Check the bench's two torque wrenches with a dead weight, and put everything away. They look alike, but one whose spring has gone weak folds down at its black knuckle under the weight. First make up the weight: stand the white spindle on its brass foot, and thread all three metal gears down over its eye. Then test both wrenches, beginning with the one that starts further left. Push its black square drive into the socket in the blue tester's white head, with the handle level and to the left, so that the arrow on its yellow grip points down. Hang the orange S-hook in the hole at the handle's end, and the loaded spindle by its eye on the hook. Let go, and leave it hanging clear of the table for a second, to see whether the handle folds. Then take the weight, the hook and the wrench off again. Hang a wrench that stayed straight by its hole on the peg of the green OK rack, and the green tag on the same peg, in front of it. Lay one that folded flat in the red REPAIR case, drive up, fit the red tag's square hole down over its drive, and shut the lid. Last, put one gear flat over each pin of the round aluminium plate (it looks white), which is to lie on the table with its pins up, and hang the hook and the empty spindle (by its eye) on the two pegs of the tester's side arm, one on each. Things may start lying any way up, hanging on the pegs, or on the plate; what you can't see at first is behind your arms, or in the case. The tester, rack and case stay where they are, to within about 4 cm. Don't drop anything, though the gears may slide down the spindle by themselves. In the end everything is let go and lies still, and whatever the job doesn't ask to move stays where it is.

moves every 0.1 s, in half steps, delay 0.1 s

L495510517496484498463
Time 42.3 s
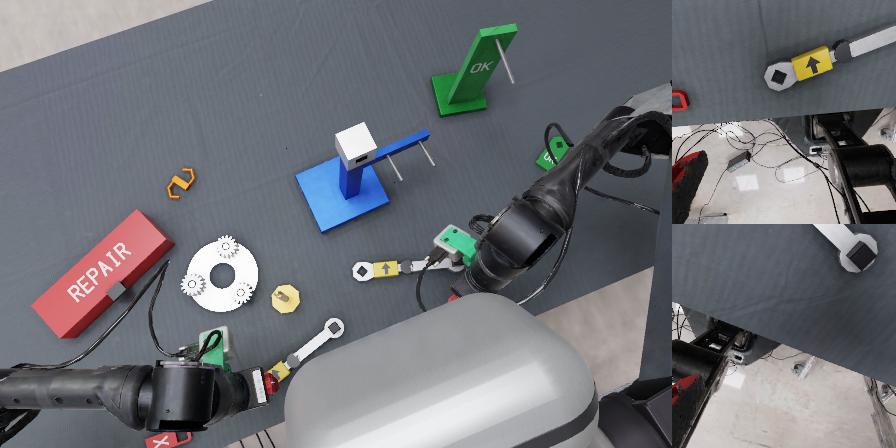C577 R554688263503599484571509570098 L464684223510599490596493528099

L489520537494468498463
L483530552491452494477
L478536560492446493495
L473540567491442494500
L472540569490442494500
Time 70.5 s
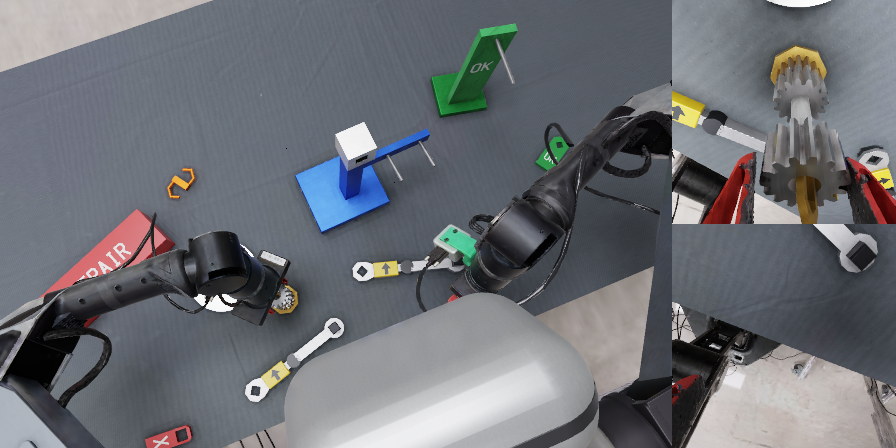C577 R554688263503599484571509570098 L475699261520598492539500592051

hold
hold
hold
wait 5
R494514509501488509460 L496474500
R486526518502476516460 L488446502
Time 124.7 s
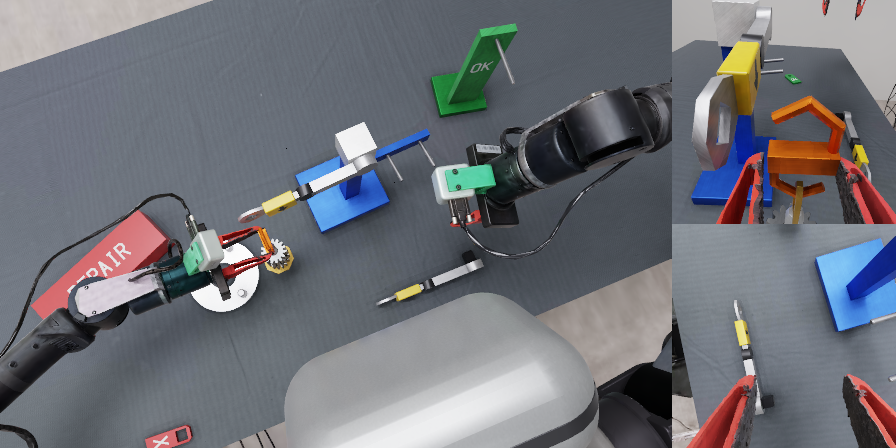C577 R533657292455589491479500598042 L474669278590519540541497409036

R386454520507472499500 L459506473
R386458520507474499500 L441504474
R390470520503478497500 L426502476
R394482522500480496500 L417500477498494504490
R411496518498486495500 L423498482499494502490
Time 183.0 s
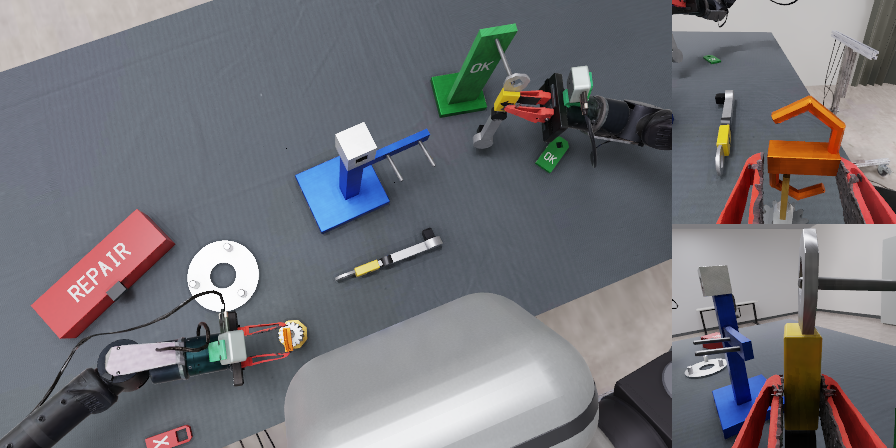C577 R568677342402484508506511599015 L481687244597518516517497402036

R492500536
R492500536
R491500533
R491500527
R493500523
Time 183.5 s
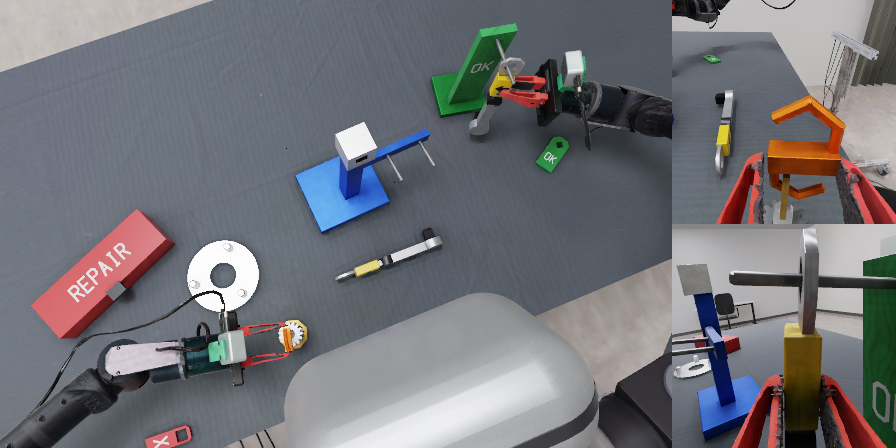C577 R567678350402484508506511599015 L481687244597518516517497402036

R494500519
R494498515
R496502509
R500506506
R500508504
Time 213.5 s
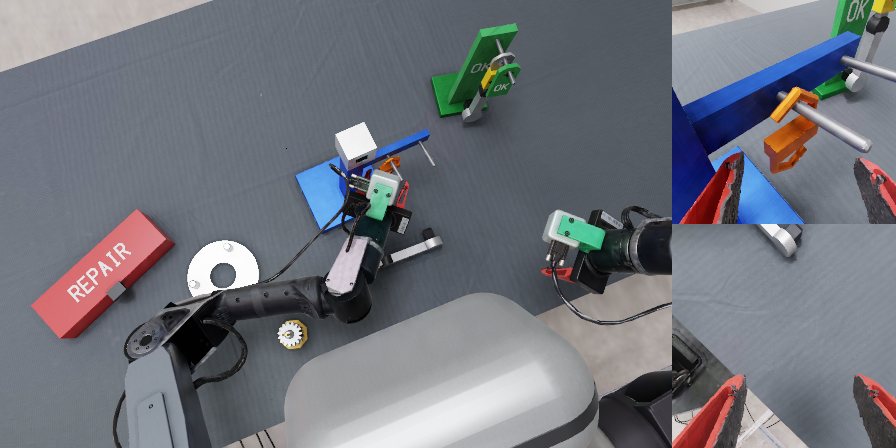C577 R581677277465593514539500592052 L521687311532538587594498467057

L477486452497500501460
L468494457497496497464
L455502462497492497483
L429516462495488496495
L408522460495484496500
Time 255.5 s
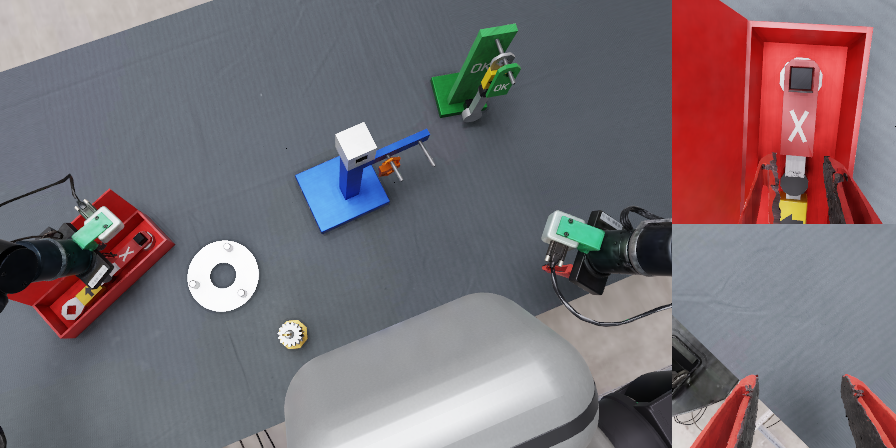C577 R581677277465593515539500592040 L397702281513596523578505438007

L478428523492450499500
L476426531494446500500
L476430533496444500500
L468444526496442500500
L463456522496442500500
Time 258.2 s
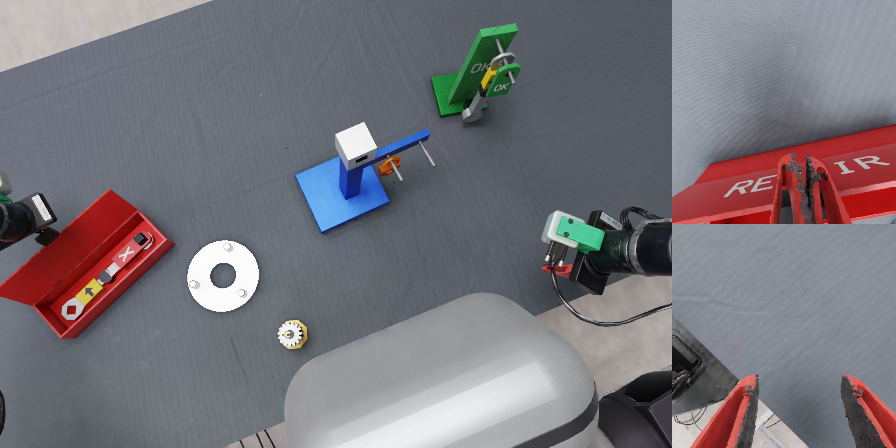C577 R581677277465593515539500592040 L375692288489598518585500552004

L531490461510502506500
L533494455514502508500
L537500452514502508500
L536508448512500507500
L537514450512500507500
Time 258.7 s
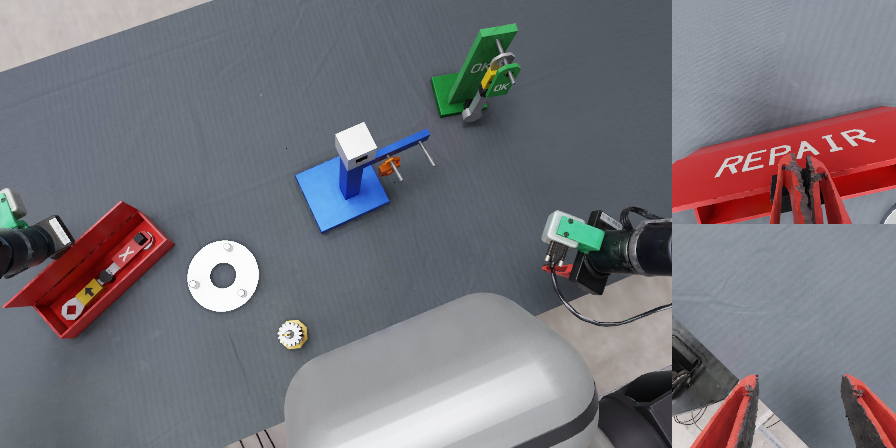C577 R581677277465593515539500592040 L384689280483594530585499552004

L537518450514500508500
L537524452513502510500
L536528454511502509500
L534534460512502507500
L532540463512502507500
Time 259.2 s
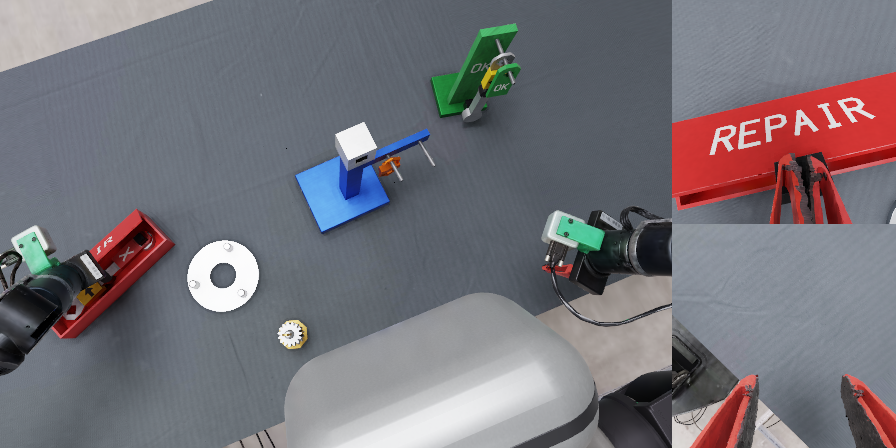C577 R581677277465593515539500592040 L392694271474587542585500552004

L530546465512500507500
L528548468512500507500
L526550474510502506500
L524554478510502506500
L518550483509502504500
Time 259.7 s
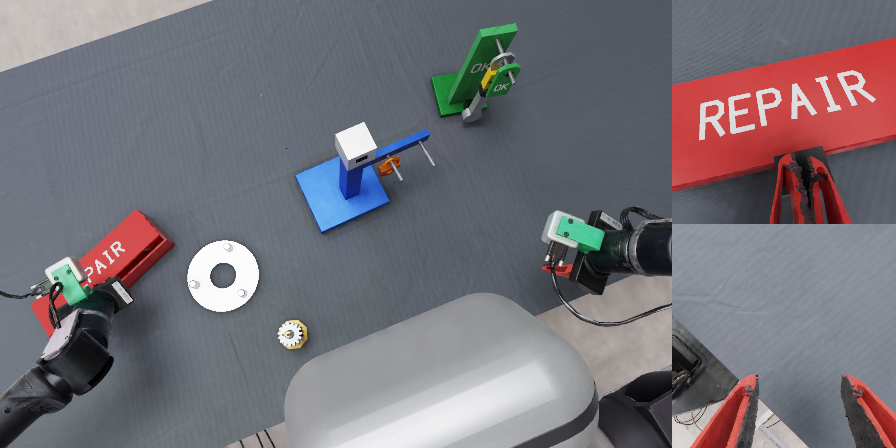C577 R581677277465593515539500592040 L397705265467579552585501553004

L512548486506502502500
L506528491
L504514495
L503506499
L503506499
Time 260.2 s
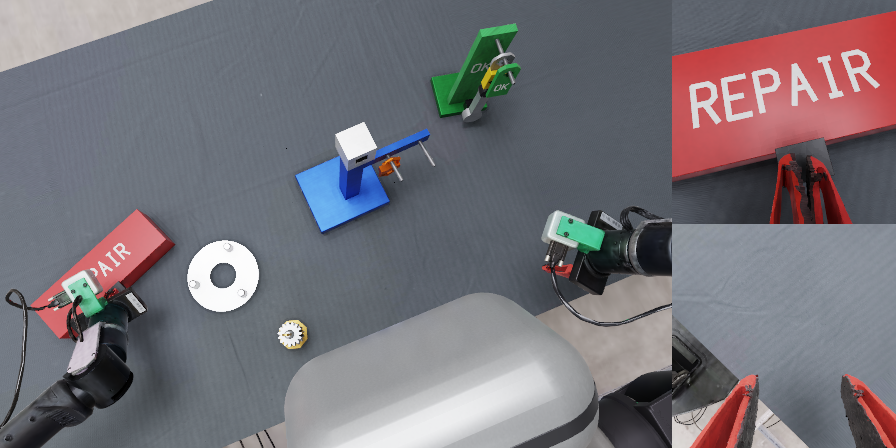C577 R581677277465593515539500592040 L398710264466576555586500552004

L503506499
L503506499
L503506499
L503506499
L509486482
L517466470
L524460469500504500540
L517462474501506503540
L543474474501520503540
L565478473501534503524
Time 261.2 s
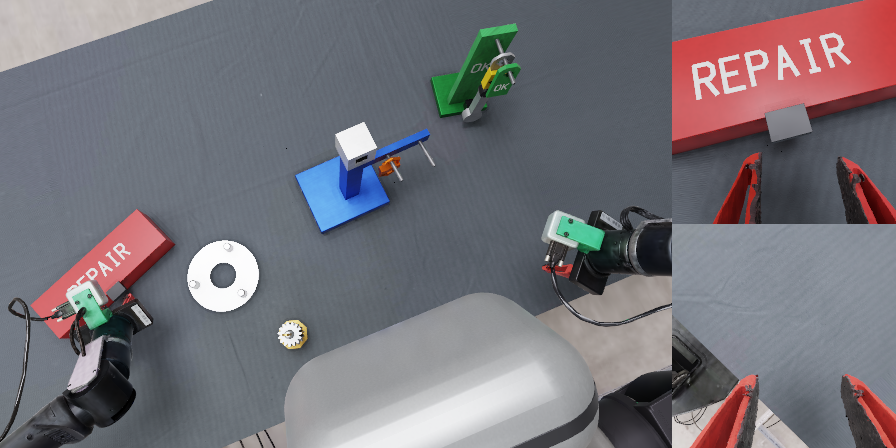C577 R581677277465593515539500592040 L406704258471577557589500545050

L591486468500546500512
L602488466501552498500
L607490466503552497500
L607492466505552498500
L609492465507552499500
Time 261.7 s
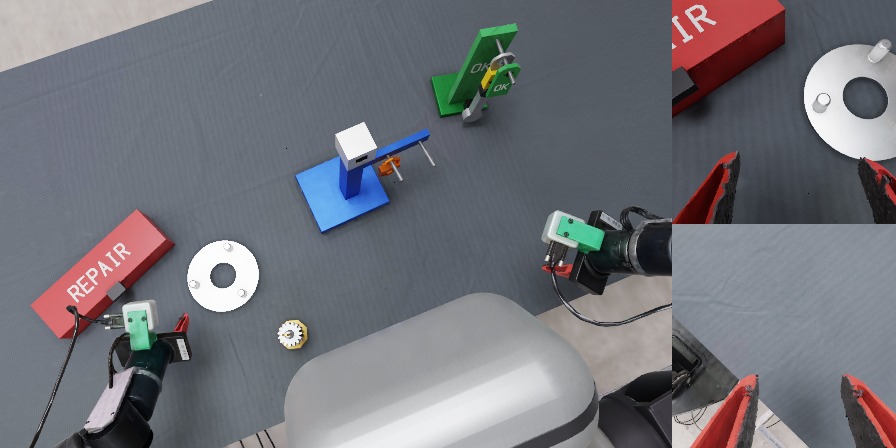C577 R581677277465593515539500592040 L432702251500576565600499501062

L613492466508552497500
L613492466510552497500
L611490467512552496500
L611490467513548495500
L604490467513544495500
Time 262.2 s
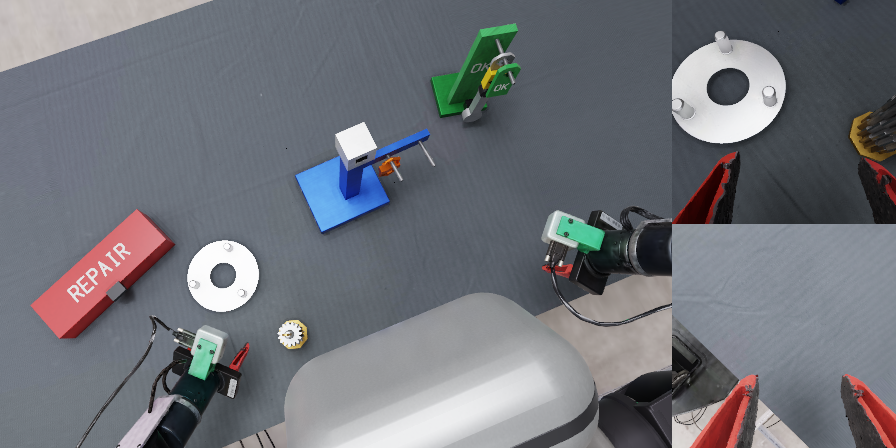C577 R581677277465593515539500592040 L459701243531570564590499457062

L589490472511538494500
L574490478511530494500
L539492488508516497500
L515494495503506499500
L502494501
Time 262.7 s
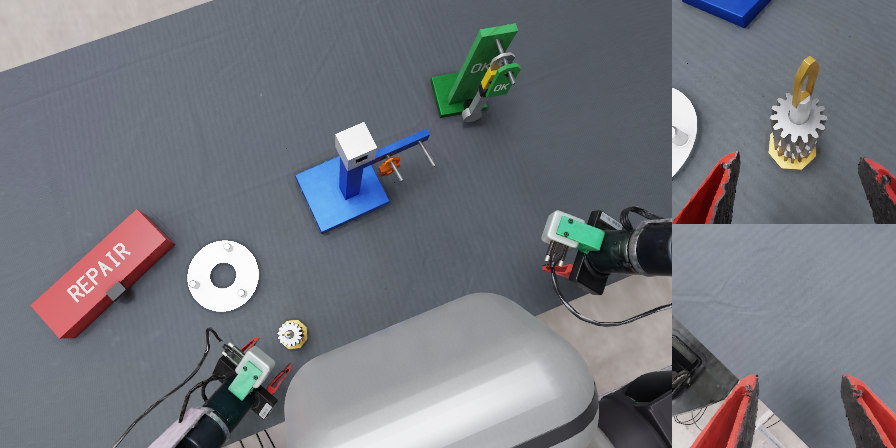C577 R581677277465593515539500592040 L473700238547565560579499439062

L500494500
L502494501
L499494502
L499496502
hold
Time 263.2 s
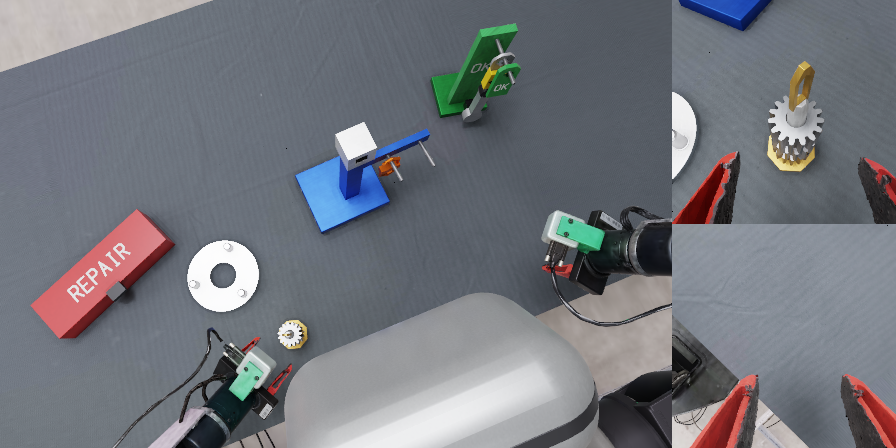C577 R581677277465593515539500592040 L474699238547564560579500438062

hold
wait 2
L504514512500498500500
L508528523499496502500
L519538532
L529540535
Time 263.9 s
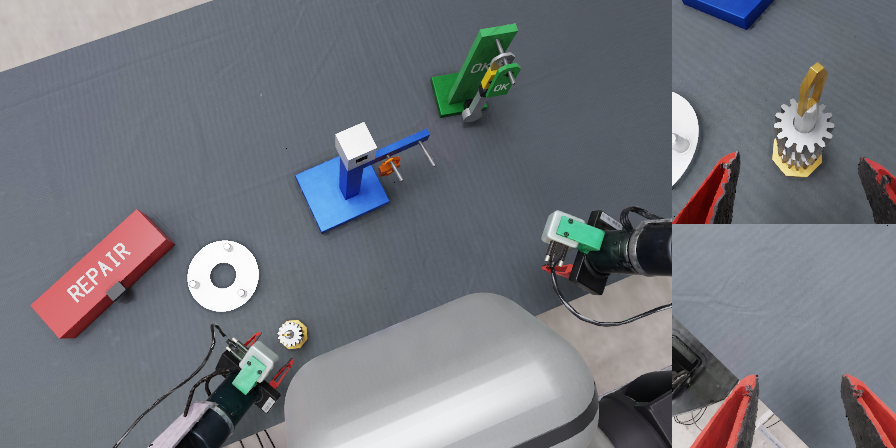C577 R581677277465593515539500592040 L475703242545565561580501439062

L530536532
L525530528
L515518515499500497460
L506508507498500499460
L500504500500500500460
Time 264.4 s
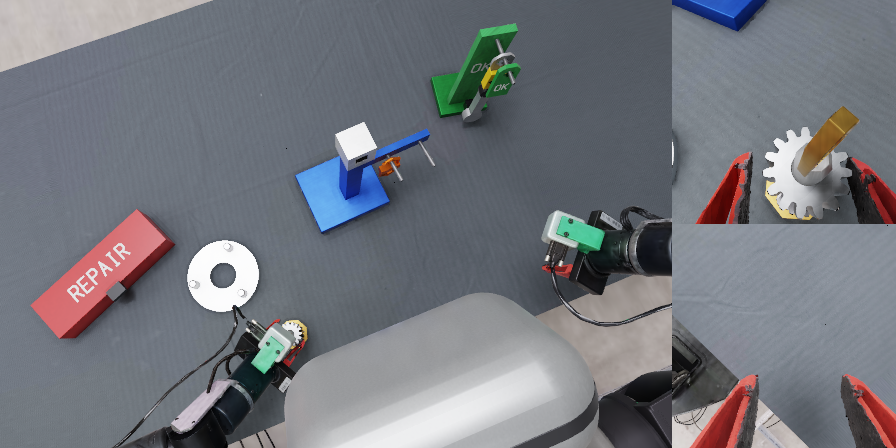C577 R581677277465593515539500592040 L480708247546565561579500439045

L498504499500498500460
L497504501500498500460
L497504501500498500460
L497504501
L497504501
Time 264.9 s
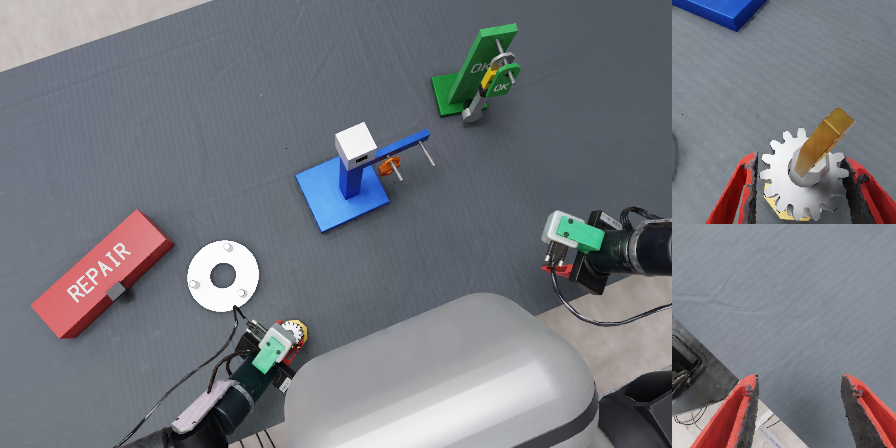C577 R581677277465593515539500592040 L480708247546564561579500439042

L497504501
L497504501
L497504501
L497504501
L498504499
L497504501
L496476498
L496446498
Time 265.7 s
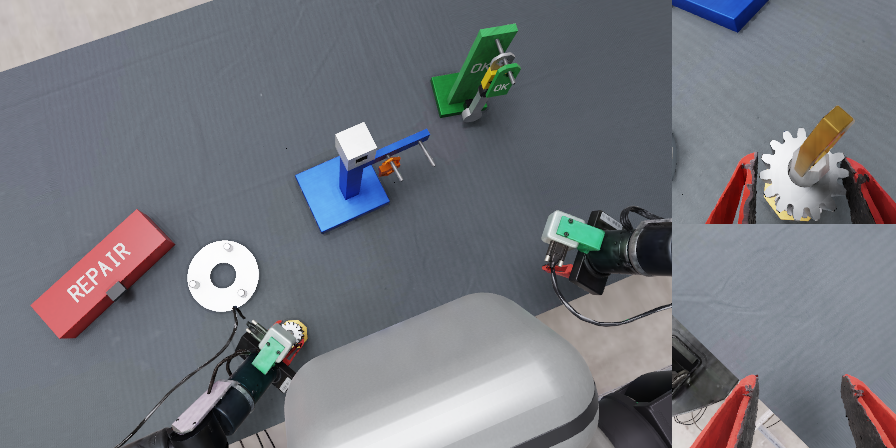C577 R581677277465593515539500592040 L480708247546565561580500440042

L500420500
L504410502
L504412502
L506412502
L501428503
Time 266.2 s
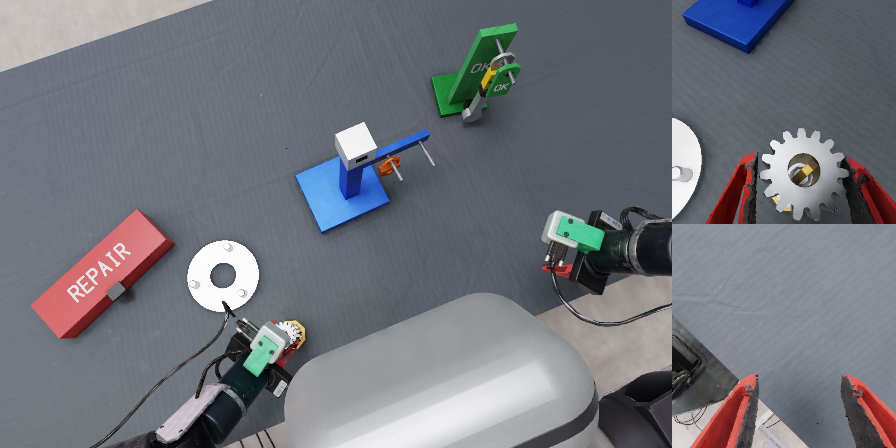C577 R581677277465593515539500592040 L479691247544566560581499441042

L500442504
L479464513504494500490
L466472525504486500490
L441498534503478499490
L422520542503472499490
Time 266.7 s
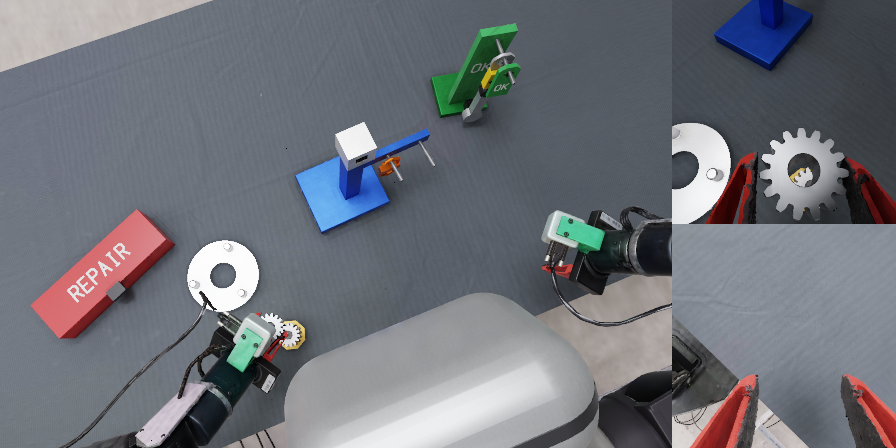C577 R581677277465593515539500592040 L472685252539565565586500449042

L408540540500470500490
L411548539500472500490
L411552539500472500490
L413552538501474498490
L420550537503478499490
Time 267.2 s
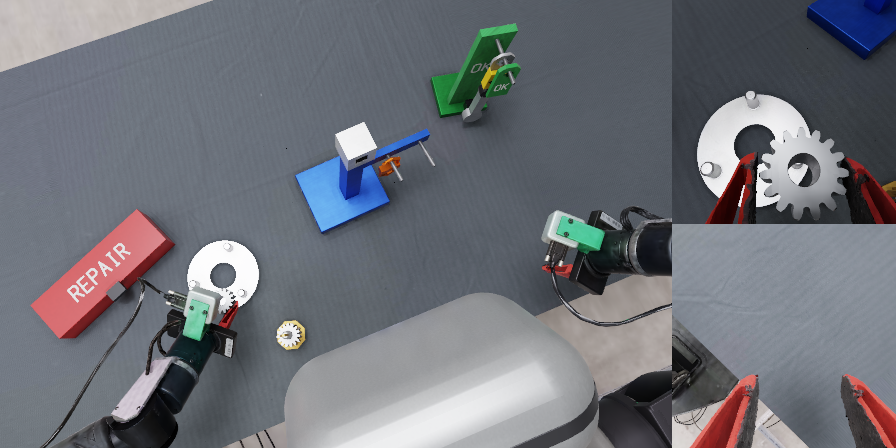C577 R581677277465593515539500592040 L448698262520566572597499474042

L425548536504480500490
L440538530503484499490
L453528524503490499490
L485510515
L503498508
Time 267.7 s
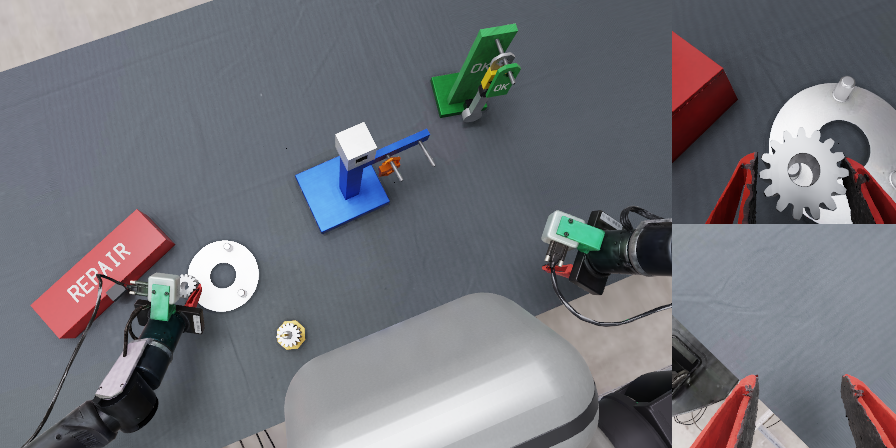C577 R581677277465593515539500592040 L432708268509566575599500488042

L514490503
L513490505
L511490505
L511490505
L509490504
L507492503
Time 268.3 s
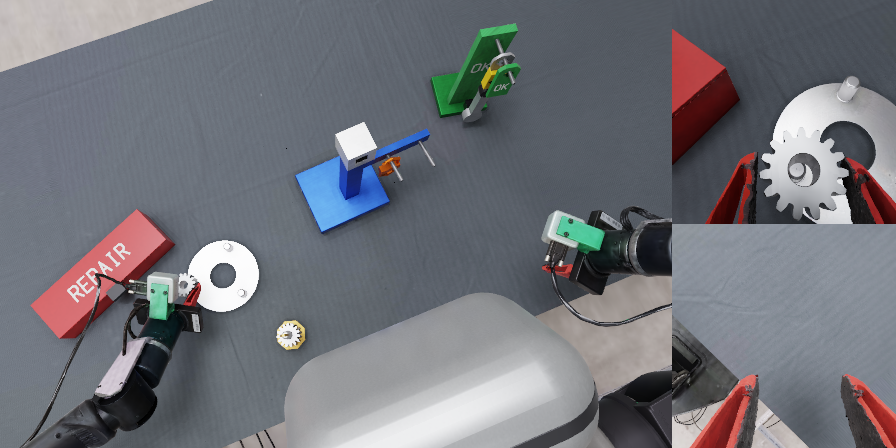C577 R581677277465593515539500592040 L432708268509566575599500488042

L504496502
hold
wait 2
L498496506
L494494509
L494500509
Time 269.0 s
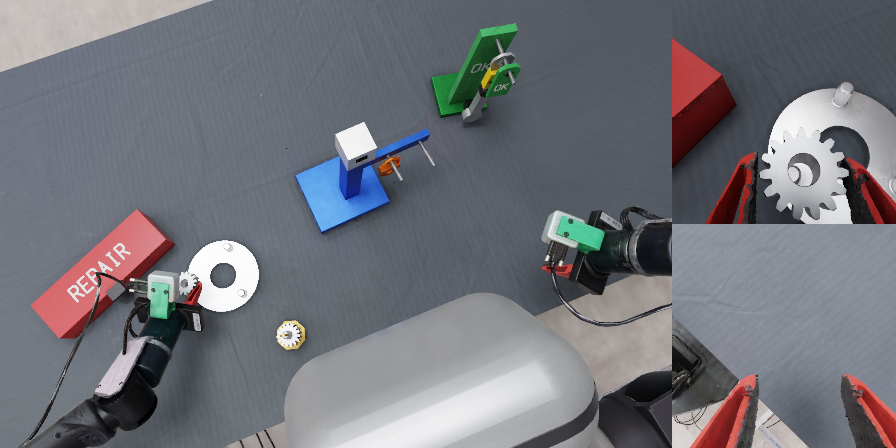C577 R581677277465593515539500592040 L432707269510565576599499487042

L494510504
L496520500
L498526499
L499520497
L498510499
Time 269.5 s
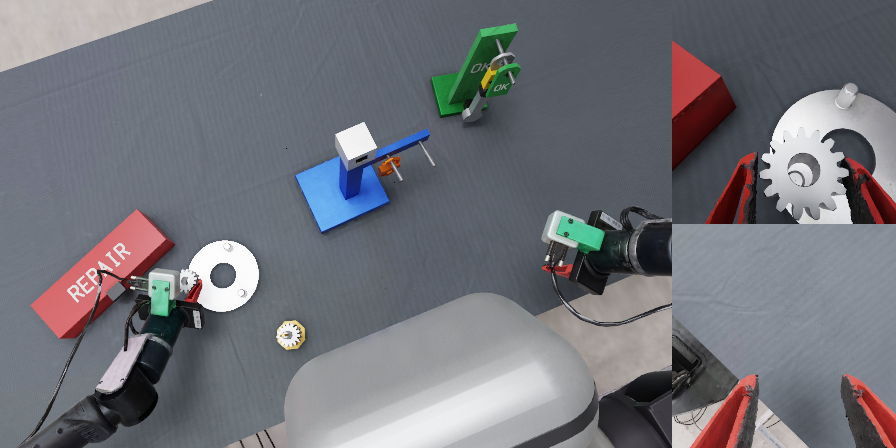C577 R581677277465593515539500592040 L432709270510565576599500487042

L496504498
L496504498
L496504498
L496504498
L498504499
L498504499
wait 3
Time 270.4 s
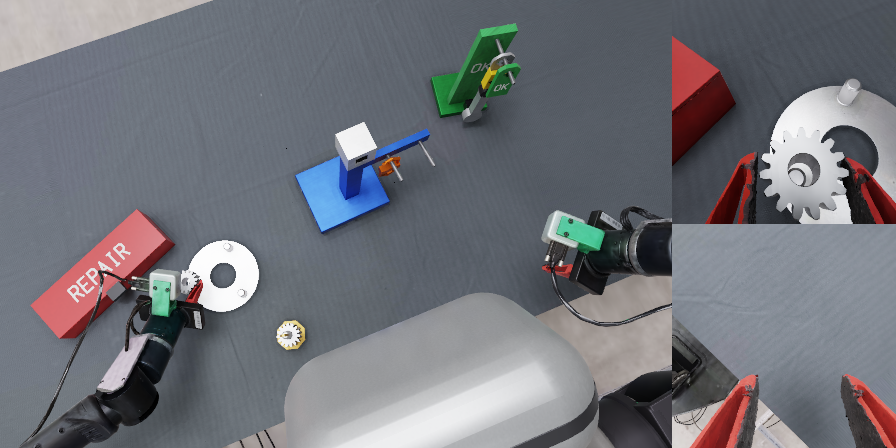C577 R581677277465593515539500592040 L432710270510565575599500487042

hold
L498508499
L497516501
L500522500
L502522501
L503524499
L502524501
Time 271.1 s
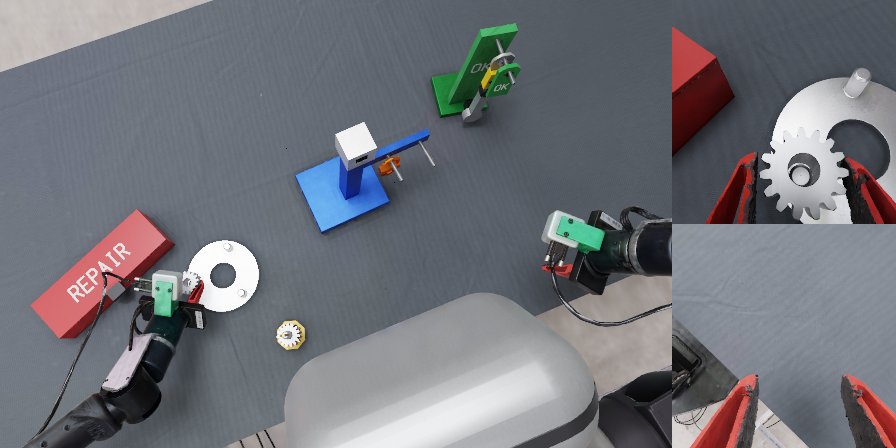C577 R581677277465593515539500592040 L431715270510565576599500487042

L502514501
L500506500
hold
hold
L500506500
L500516500
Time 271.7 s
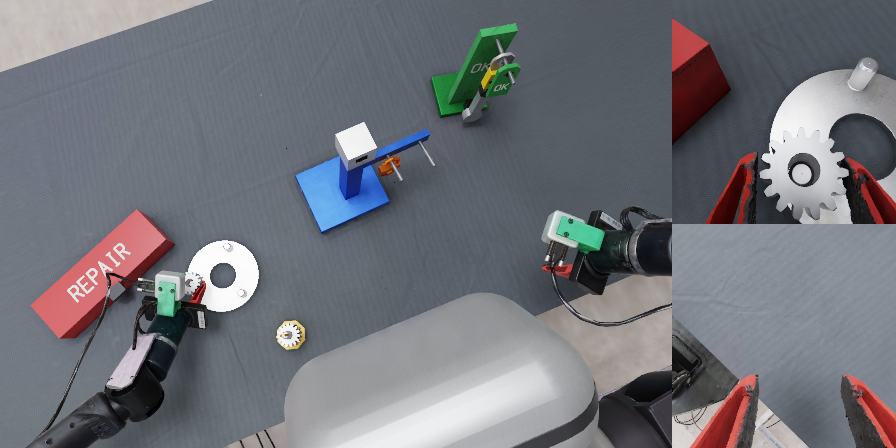C577 R581677277465593515539500592040 L432717270510565575599500487042

L501522498
L503522499
L502512501
L502504501
L500500500500500500514
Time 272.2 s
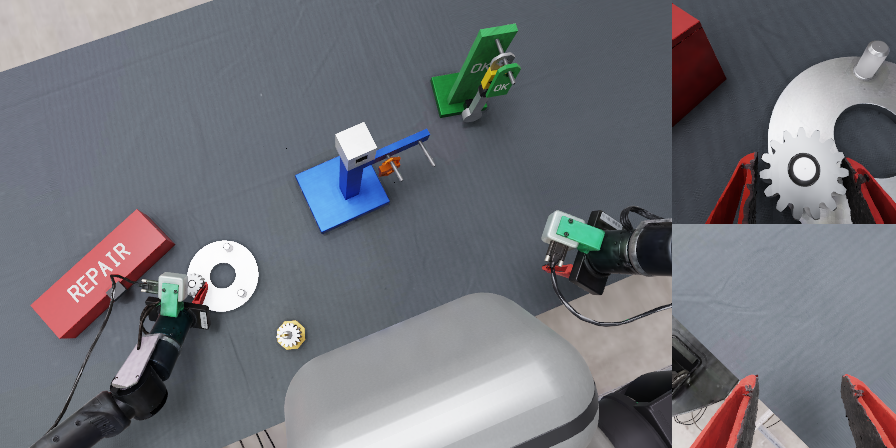C577 R581677277465593515539500592040 L432721270510565575599500487042

L500500500500500500512
L500500500500500500510
hold
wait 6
L496482477
L494464457
